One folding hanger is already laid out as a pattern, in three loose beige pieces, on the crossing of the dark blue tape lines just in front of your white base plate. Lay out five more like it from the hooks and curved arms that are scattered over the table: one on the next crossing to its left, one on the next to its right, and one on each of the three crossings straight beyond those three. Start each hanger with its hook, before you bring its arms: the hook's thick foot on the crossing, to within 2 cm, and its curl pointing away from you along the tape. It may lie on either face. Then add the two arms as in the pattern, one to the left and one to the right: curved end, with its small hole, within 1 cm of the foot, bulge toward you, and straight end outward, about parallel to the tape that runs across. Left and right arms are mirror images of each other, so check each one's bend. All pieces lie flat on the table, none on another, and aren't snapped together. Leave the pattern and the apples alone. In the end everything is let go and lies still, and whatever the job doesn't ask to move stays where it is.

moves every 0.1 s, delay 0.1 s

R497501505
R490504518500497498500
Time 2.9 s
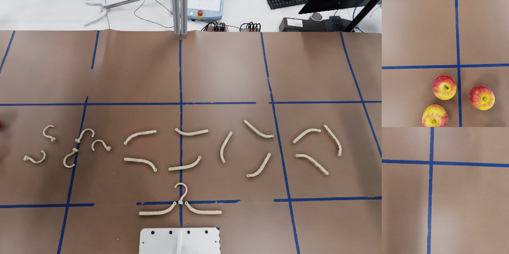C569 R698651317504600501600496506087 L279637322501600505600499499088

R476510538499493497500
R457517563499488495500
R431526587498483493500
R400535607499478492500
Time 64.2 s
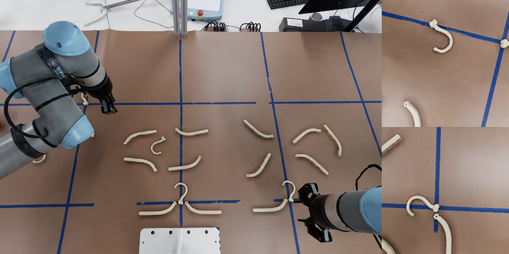C569 R576665246500600500506500400045 L428668331500600499475500597040

L478512510500517500500
L478512510500517500500
L477512510500517500500
L477512510500517500500
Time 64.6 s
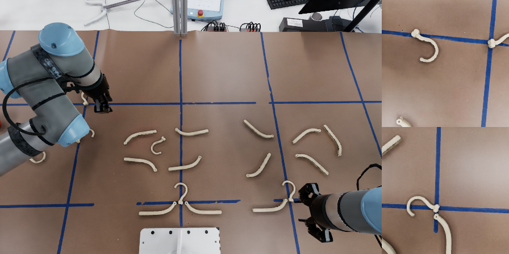C569 R576665246500600500506500400045 L424671333500600499490501599040

L477513510500517500500
L478513510500517500500
L478513510500517500500
L478512510500517500500
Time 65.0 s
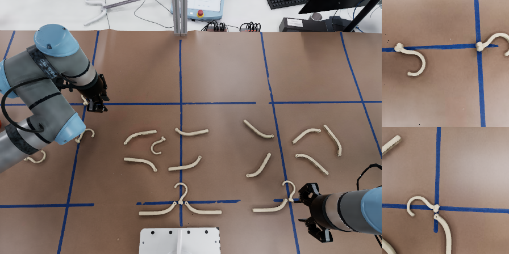C569 R576665246500600500506500400045 L419675335500600499504501600040

L478512509500517500500
L478512509500517500500
L477512509500517500500
L477512510500517500500
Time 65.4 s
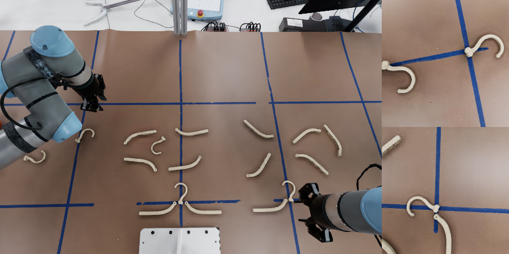C569 R576665246500600500506500400045 L414678337500600499519500598040

L477512510500517500500
L478512510500517500500
L478512510500517500500
L478512510500517500500
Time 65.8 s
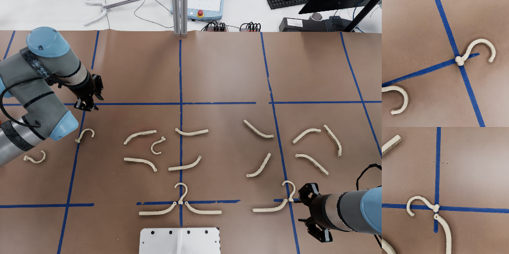C569 R576665246500600500506500400045 L410681339500600499533500594040

L478512509500517500500
L477512509500517500500
L477512509500517500500
L477512510500517500500
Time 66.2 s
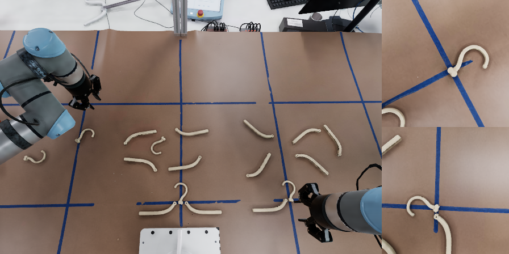C569 R576665246500600500506500400045 L406683341500600499545500589040

L478512510500517500500
L478512510500517500500
L478512510500517500500
L478512509500517500500
